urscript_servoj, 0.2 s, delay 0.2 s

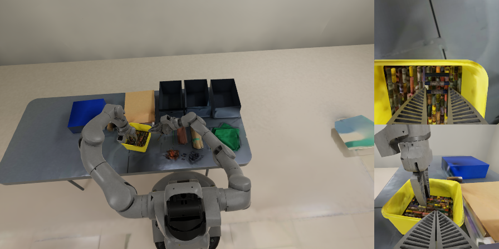R joints -24 -9 -45 -56 14 -14 57, 592 211 124, 8 89 -45, 100 -9 1, 0. L joints -38 41 138 -69 63 -58 1, 567 346 63, 11 -3 -99, 26 97 0, 37. Camera -184 -6 1325, 56 -3 -83, -7 -100 -1
servoj([-0.4132, -0.1581, -0.7905, -0.9826, 0.2399, -0.2395, 0.9975]) # right
rq_move(255) # right
servoj([-0.6670, 0.7163, 2.4023, -1.1999, 1.0978, -1.0042, 0.0112]) # left
rq_move(176) # left

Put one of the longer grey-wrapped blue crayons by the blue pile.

servoj([-0.6813, 0.7139, 2.4024, -1.1964, 1.0911, -1.0211, 0.0110]) # left
rq_move(190) # left
